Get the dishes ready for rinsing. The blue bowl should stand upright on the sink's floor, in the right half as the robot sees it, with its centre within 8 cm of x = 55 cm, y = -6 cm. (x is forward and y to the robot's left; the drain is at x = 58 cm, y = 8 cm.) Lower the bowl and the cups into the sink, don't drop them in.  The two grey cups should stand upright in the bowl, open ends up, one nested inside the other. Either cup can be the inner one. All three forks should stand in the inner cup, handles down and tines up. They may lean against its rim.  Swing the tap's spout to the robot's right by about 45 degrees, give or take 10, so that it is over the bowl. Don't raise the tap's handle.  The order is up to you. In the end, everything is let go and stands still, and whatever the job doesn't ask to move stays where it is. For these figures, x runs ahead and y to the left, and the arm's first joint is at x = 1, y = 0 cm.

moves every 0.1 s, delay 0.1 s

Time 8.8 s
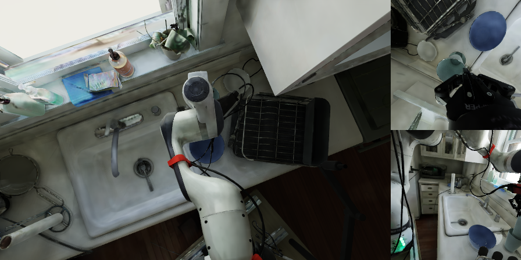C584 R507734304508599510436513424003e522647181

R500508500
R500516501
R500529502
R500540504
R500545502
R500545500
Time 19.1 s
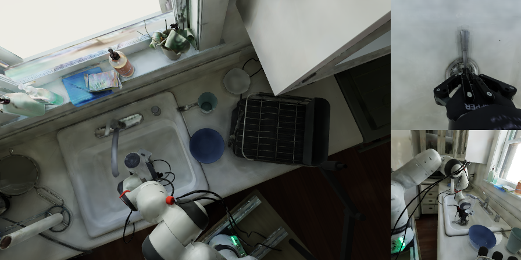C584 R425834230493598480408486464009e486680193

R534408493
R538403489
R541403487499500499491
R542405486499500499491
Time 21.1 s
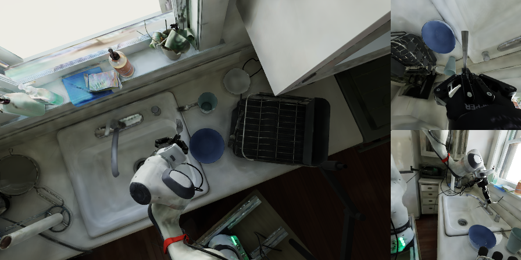C584 R484731273525582551405512528009e527634147

R548471576524519491491
R548473577524519491491
R549480575523518491491
R549487573522517491491
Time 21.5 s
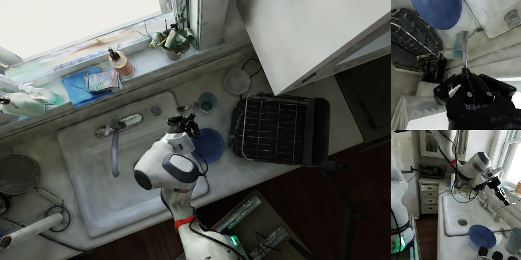C584 R500722293542566563413509549009e525636155

R545497565520515492491
R540503559518513493491
R530504547514510494491
R523503537511507495491
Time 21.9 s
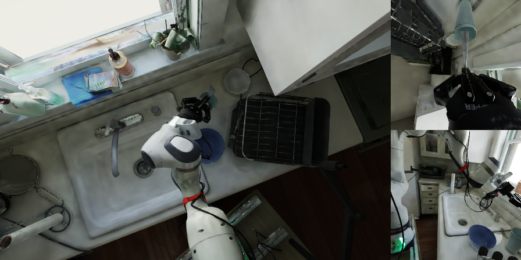C584 R513721309556550566422503563009e522640167

R513500525507504496491
R508497517504502497491
R505496511502501497491
R504495508502500497491
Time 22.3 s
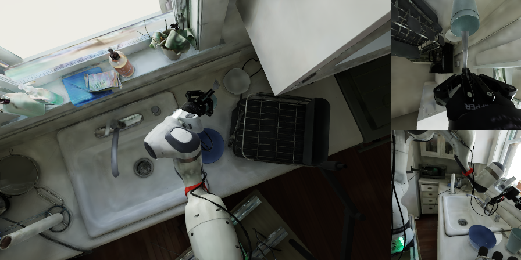C584 R517722315560545566426500567009e520643173

R504496506
R504498506
R503499505
R502500504
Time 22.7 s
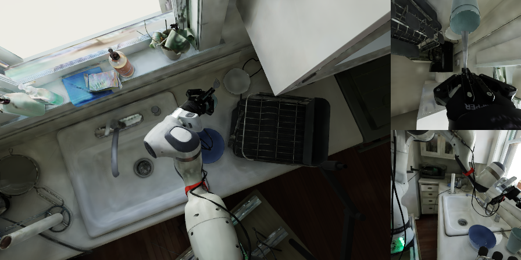C584 R517721316561543566426501567009e520643173

R500500502
hold
hold
hold
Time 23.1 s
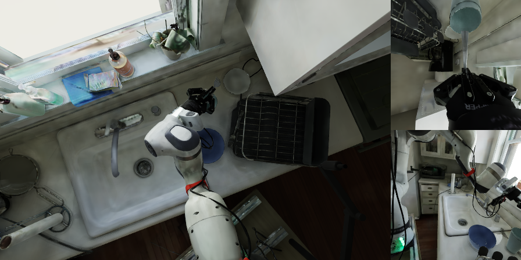C584 R518721317561543567426501567009e520644174

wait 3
R501509499
R501518499
R500534499
R500547498
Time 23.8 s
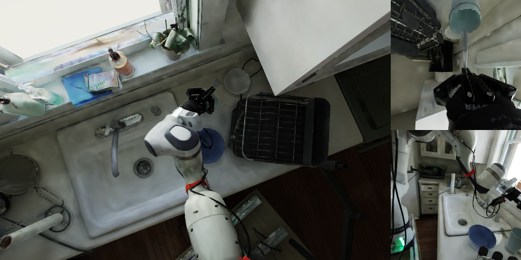C584 R518723318561542567426501567009e519644175

R500557497
R500562497
R499558497
R498553496
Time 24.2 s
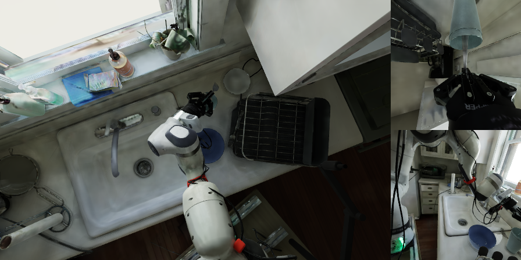C584 R518739318562542567426501567009e517648181

R497543495
R495534495
R495520496
R496510497
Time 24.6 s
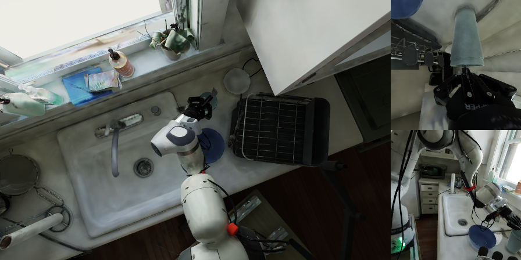C584 R518753317562543566426501568009e515653187

R497502498500499500516
R498499499500499500516
R498498499500499500516
R498498499500499500508
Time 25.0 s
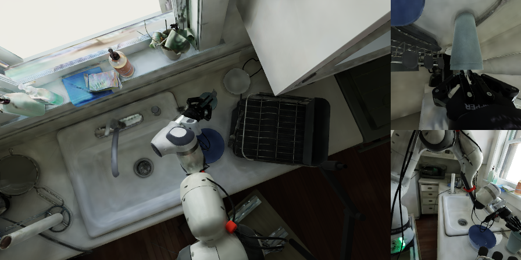C584 R517754316561543566426501567021e515653187

R493493493
R489489487
R483482476498498500500
R480478464495497500500
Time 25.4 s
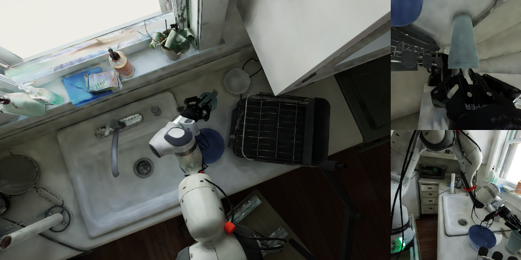C584 R514753316560542568425501566025e514653186

R482479449487490498500
R484482437480483496500
R487488428472474495500
R491492422467468494500
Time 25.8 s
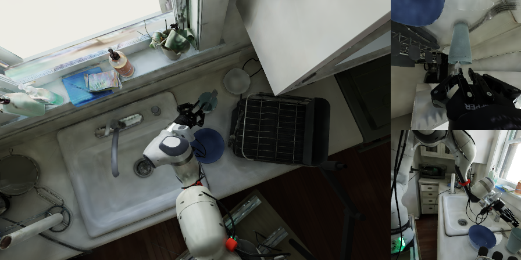C584 R506748307553548570418509556025e516646177

R494494419464464494500
R497495421465464494500
R500496438474473495500
R501502444476474496500
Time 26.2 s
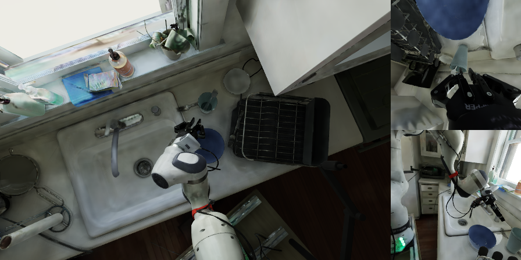C584 R502747288534568565406528520025e524638162

R501506457482480497500
R501511457480478497500
R502509464483482498500
R502515462480479497506
